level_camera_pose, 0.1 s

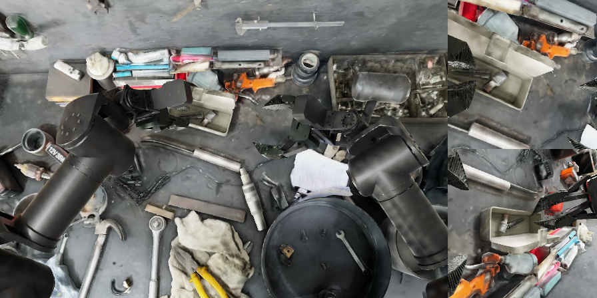R 75 908 263, -75 62 22, 28 0 96, 87. L -92 915 294, 45 87 22, 19 14 -97, 17. Camera 990, 0 98 22, 100 0 0
R519727316425562522528500596087 L477729323545587522519514403017

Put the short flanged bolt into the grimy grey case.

L468727313535593513496515401025
